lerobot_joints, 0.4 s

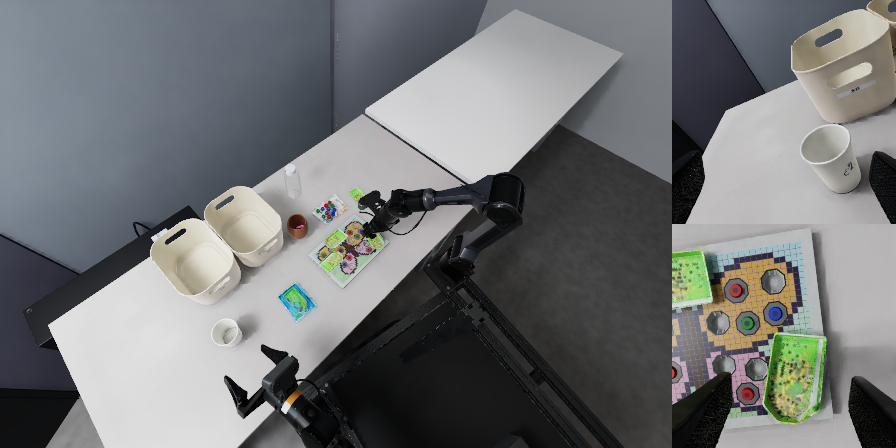R joints 30 85 -40 -8 35 37, 255 -205 83, 27 1 -96, -15 -99 -5, 72. L joints -8 6 -4 33 17 -4, 180 337 198, 97 18 -18, 8 -87 -48, 100. Camera -7 246 972, 36 -36 -86, -70 -72 1
{"right_j1.pos": 30.4, "right_j2.pos": 85.4, "right_j3.pos": -39.6, "right_j4.pos": -7.7, "right_j5.pos": 34.9, "right_j6.pos": 37.4, "right_grip.pos": 72, "left_j1.pos": -8.4, "left_j2.pos": 5.7, "left_j3.pos": -4.4, "left_j4.pos": 33.3, "left_j5.pos": 17.4, "left_j6.pos": -3.8, "left_grip.pos": 100}

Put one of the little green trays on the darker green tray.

{"right_j1.pos": 32.0, "right_j2.pos": 90.4, "right_j3.pos": -42.5, "right_j4.pos": -8.7, "right_j5.pos": 36.8, "right_j6.pos": 39.1, "right_grip.pos": 71, "left_j1.pos": -8.4, "left_j2.pos": 5.7, "left_j3.pos": -4.4, "left_j4.pos": 33.3, "left_j5.pos": 17.4, "left_j6.pos": -3.8, "left_grip.pos": 100}
